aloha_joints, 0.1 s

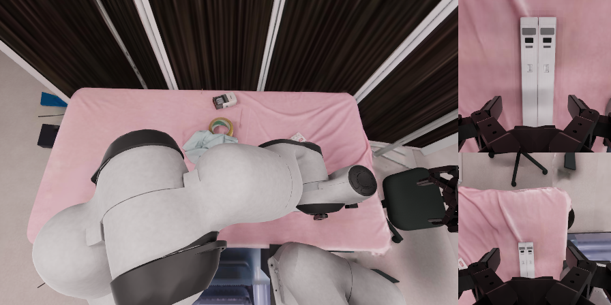R joints -19 -49 -28 -151 -22 105 10, 191 -513 322, 1 -1 -100, -100 -3 -1, 85. L joints -46 24 -23 -119 16 142 -38, 220 -299 93, 3 -2 -100, -100 -7 -2, 85. Camera 91 -7 858, 36 1 -93, 5 -100 0
[-0.799, 0.417, -0.395, -2.084, 0.280, 2.481, -0.666, 1.00, -0.339, -0.862, -0.495, -2.639, -0.386, 1.832, 0.179, 1.00]

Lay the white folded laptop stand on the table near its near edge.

[-0.762, 0.349, -0.429, -2.116, 0.215, 2.419, -0.598, 1.00, -0.339, -0.862, -0.495, -2.639, -0.386, 1.832, 0.179, 1.00]
